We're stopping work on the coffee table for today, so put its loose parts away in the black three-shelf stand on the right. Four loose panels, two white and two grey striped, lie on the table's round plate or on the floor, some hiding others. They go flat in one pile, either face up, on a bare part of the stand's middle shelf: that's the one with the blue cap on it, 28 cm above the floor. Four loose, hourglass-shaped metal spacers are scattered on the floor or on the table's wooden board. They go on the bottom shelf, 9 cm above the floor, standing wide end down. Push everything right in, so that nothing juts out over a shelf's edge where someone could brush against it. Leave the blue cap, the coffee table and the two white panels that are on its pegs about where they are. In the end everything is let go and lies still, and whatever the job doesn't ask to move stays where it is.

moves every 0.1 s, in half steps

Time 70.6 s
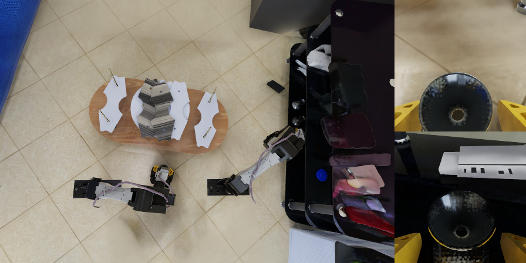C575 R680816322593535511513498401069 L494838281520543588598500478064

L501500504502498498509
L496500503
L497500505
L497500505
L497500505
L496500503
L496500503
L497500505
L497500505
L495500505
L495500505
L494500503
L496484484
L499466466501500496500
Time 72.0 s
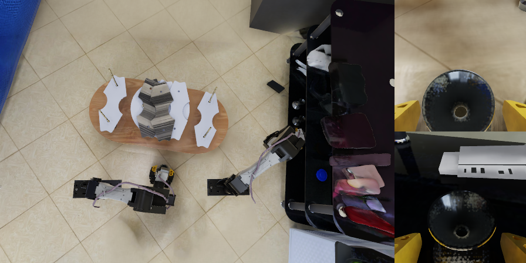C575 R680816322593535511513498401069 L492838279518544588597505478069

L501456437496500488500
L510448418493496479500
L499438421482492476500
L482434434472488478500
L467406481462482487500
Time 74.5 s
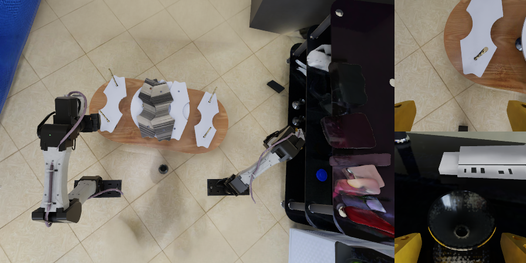C575 R680816322593535511513498401069 L415738317494589546600502509077

L450440530507524491500
L467452523507520493500
L479458519510516497500
L494470511510512497500
L501480506508510497500
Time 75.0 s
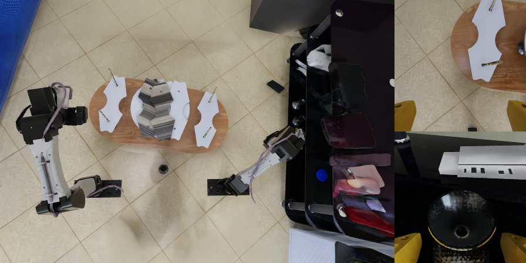C575 R680816322593535511513498401069 L407731320499588547600500503077

L504486501506508497500
L504486501506506497500
L504488501506504497500
L502488502506502497500
L502488502506502497500
L502488502506502497500
L502488502506502497500
L502488502506502497500
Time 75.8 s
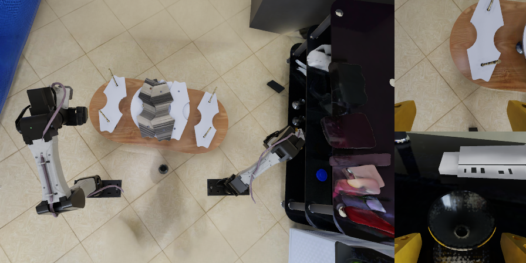C575 R680816322593535511513498401069 L407731320500588548600500501077

L502488502506502497500
L502490502
L502492500
L502494500
L502494500
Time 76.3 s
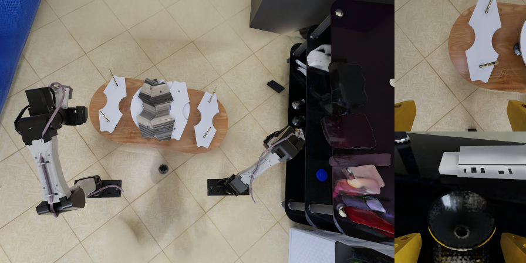C575 R680816322593535511513498401069 L408730321501587549600499500077

L500494500
L500494500
L500494500
L500496500
L500496500
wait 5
R477482493502502498500
R452464489504506497500
R425456483502506498500
R418438482505508495500
R412434478502504500500
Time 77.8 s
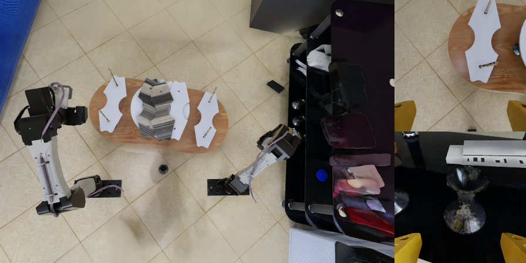C575 R667813322592537513515497401069 L408730321501587549600499500077

R405440473495498507500
R386440482492486513500
R370436493492476517500
R362432494494474515500
R361432490496476511500
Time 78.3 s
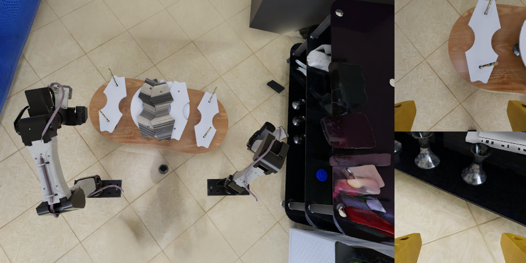C575 R639803319583551522533487406069 L408729321501587549600499500077

R361440488497474508500
R362446484499474506500
R364450479501474506500
R365454477503472506500
R369460473507470505500
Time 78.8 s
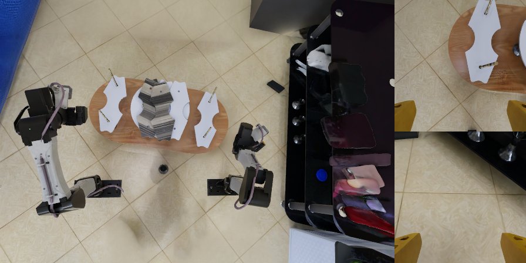C575 R606794318569561540560484422069 L408729321501587549600499500077

R370464468509468505500
R371472460509466507500
R373478458511464506500
R373484458517462508500
R373488460520462511500
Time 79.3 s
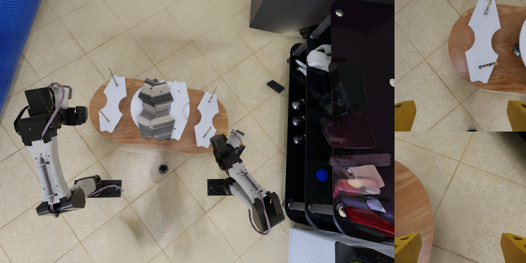C575 R574790310545565562587486452069 L408729321501587549600499500077

R376500455520462509496
R380510451518462510500
R379516447522460511500
R377520447524460515500
R382526442525462519500
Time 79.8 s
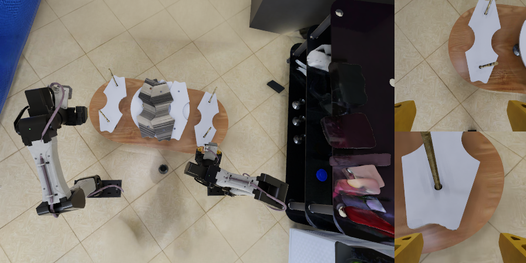C575 R543795297511562578599492492066 L408729321501587549600499500077

R392534437525462519500
R395538428525462519500
R394540423525460519500
R399544420527458516500
R399546418528456514500
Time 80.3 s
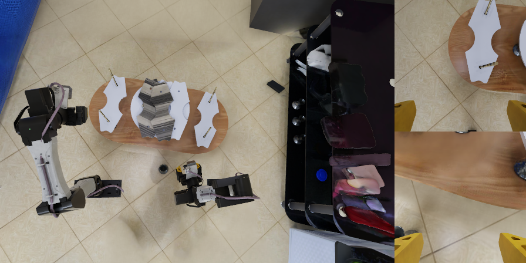C575 R518809278475553581596503528066 L408729321501587549600499500077

R416550425532460510500
R425550432534462509500
R443544454535470505500
R456538472538476500500
R473530496534486495500
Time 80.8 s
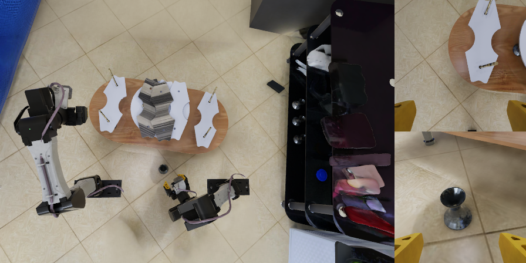C575 R502823264451540577586507551066 L408729321501587549600499500077

R487526510529492490500
R498508514523496491500
R502496514519498493500
R504488514516502496500
R508488513514502496500
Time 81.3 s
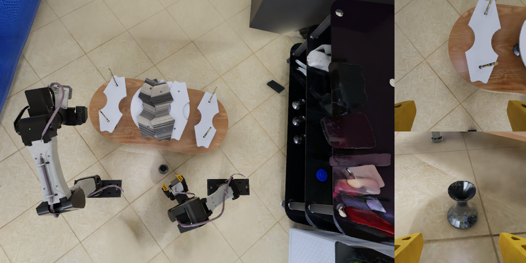C575 R500827263448537577583501555066 L408729321501587549600499500077

R508488513512504498500
R508488513510504499500
R508488513510504501500
R506488513510504501500
R506488513510504501500
R506488513510504501500
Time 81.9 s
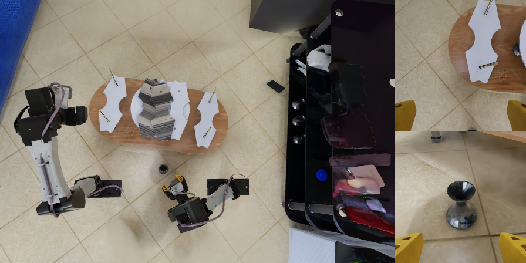C575 R501827263448537577583499556066 L408729321501587549600499500077

R506488513508504501500
R506488513508504501500
R506488513508504501500
R498500525508504501500
R487512536506504499500
R483528561511506490500
R474538574514504486500
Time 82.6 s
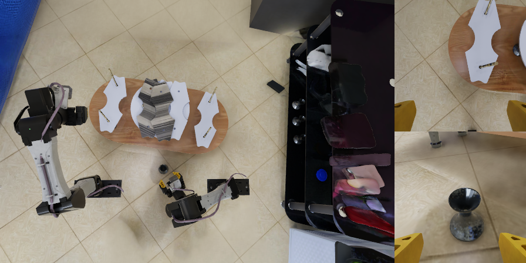C575 R496829268448534578585508553066 L408729321501587549600499500077

R474542572515500482500
R480544568515498476500
R487536550512496474500
R489528538509496480500
R492516517506496487500
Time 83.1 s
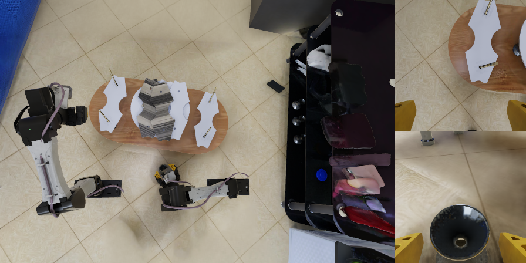C575 R490836278450533580585501553066 L408729321501587549600499500077

R492510503503496492500
R496504501501498496460
R503502504501498496460
R505502505501500496460
R507502505501500496473
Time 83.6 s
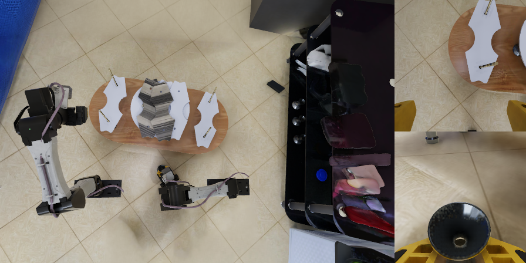C575 R489837278448534579584500555021 L408729321501587549600499500077

R509504507501502494480
R509502507501502494480
R509502507501502496480
R509502507
R509502507
R509502507
R509502507
R509502507
R509502507
R509502505
R509502507
R509502505
R509502507
R509502507
R509502505
R509502505
R513478508497504496490
R518452510496508499490
R537424515484520500490
R545404520473532506490
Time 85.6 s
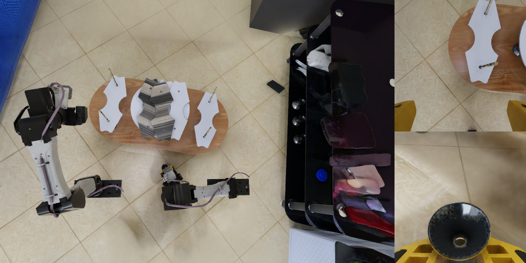C575 R496833279458543580585487551020 L408729321501587549600499500077

R566392525464546517490
R589398525461554526490
R611416524462558528490
R620430521463560526490
R626444518467562521490
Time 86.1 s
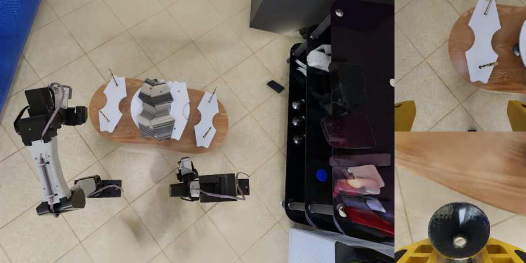C575 R521814285489561579596487523020 L408729321501587549600499500077

R628452516468562519490
R632464515472564514490
R636472515475564510490
R634482517480562503490
R632486519481560497490
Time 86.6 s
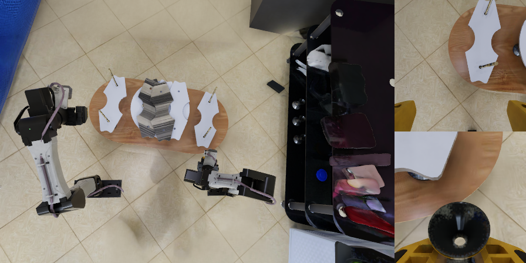C575 R552806290524573564597486480020 L408729321501587549600499500077

R629486524487558492490
R627484528490554487490
R634482533493552483490
R643480536497552478490
R648484533494548475490
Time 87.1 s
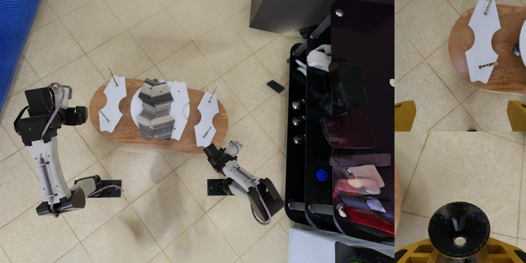C575 R580803297553575539574482435020 L408729321501587549600499500077

R652486530492544471490
R656492518489540469490
R656492514491538469490
R652498506494534473490
R649506498495530479490
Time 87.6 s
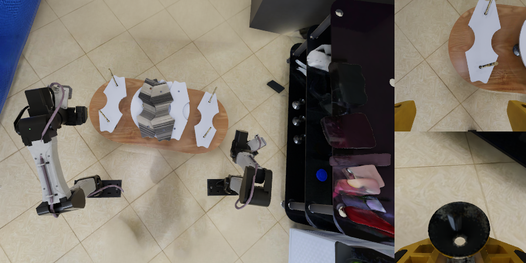C575 R611804303573566519542480411020 L408729321501587549600499500077

R649510484499528478490
R646514475501526478490
R635520456505522477490
R627528443507520479490
R613524445512512474490
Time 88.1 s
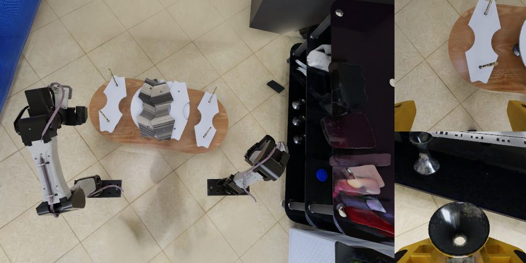C575 R645805298588547508514490401019 L408729321501587549600499500077

R603520455518506471490
R584522478512496482490
R576524497503492493490
R582516520503490495490
R587514528503490495490
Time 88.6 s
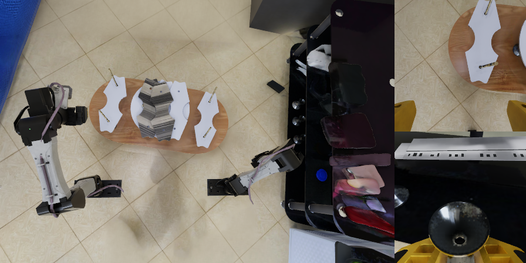C575 R663811293592537507509497400019 L408729321501587549600499500077

R582522524502492498490
R576526519500492500490
R559522516502494498490
R540524512502494498490
R516520514500492500540
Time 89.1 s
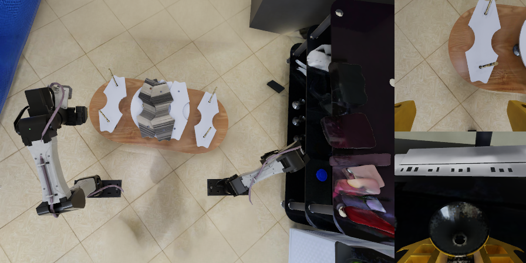C575 R677814296594534509510498400025 L408729321501587549600499500077

R504518516501492504540
R498514512501492504538
R504498512504496497512
R506496511504496497505
R505494509
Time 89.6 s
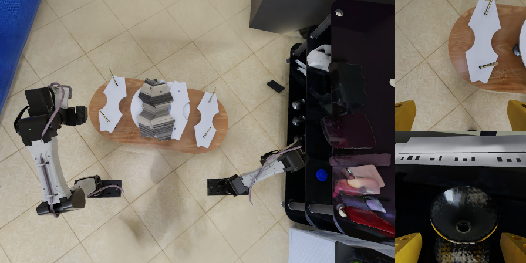C575 R676817296592537510512498401068 L408729321501587549600499500077

R507492509
R507492509
R507492507
R507492507
R507492507
R507492507
R507492507
R507492507
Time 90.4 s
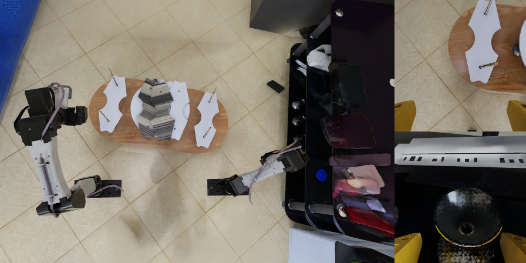C575 R676816297592537512513498401068 L408729321501587549600499500077

R505494505
R502498502
hold
hold
L515502506498498500500
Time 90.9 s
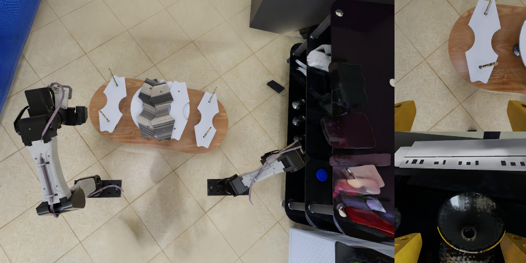C575 R676816297593536512513499401068 L408729321501587549600499500077

L532506511494496501500
L562514525490496499500
L584522536485494496500
L606538545479490495500
L618544547477486495500
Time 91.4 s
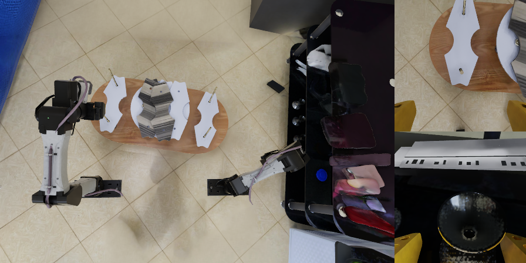C575 R676816297593536512514499401068 L426732327506590544600496495077

L626548544477482495500
L625548540479480497500
L627550536482478499500
L628552534484478498500
L630558532484480500500
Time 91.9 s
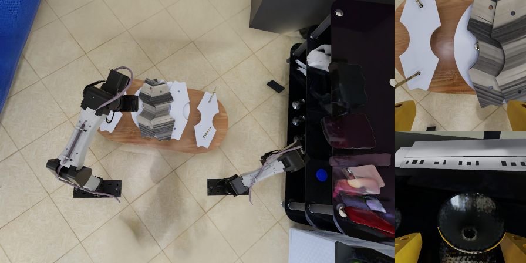C575 R676816297593536512514499401068 L455741335509594532600491498077

L630562530486480500500
L631570523486480500500
L630576519486480500500
L617582515484482500500
L605588511482482501500
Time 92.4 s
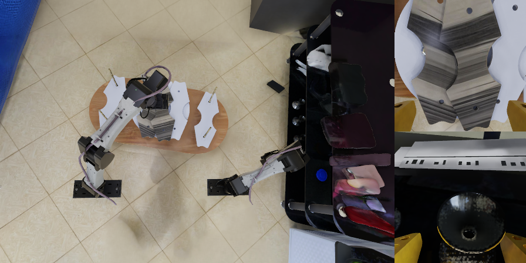C575 R677816297593536512513499401068 L483754340509597524599489506077

L568590508480484505500
L541588506479488507500
L515572506483492511500
L503556508487496510500
L499538504491498507500
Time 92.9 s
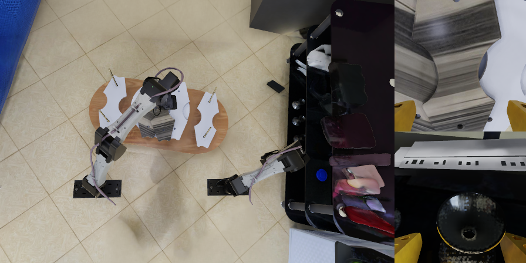C575 R677816297593536512513499401068 L489766342505599515599493511077

L498526502495498505500
L500520498495500505500
L500520498495500505500
L500520498495500505500
L500520498495500505500
L500522498495500505500
L500520498497500505500
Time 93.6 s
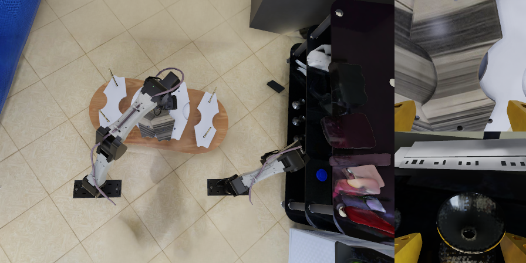C575 R677816297593536512513499401068 L490767342505599514599494511077

L500516498
L500516498
L500516498
L500516498
L500516498
L498516498
L498514498
L498510498
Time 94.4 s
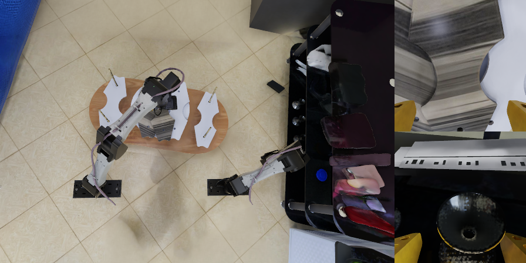C575 R677816297593536512513499401068 L490768342504599514599494511077

L498508498
L498508498
L496508499
L496508499
L496508499
L498508498
L498508498
L498508498
L496508499
L498518500497498505500
L500530500495500505500
L500552500491498507500
L498568500491498509500
L496570499491498507500
L493564495493498507500
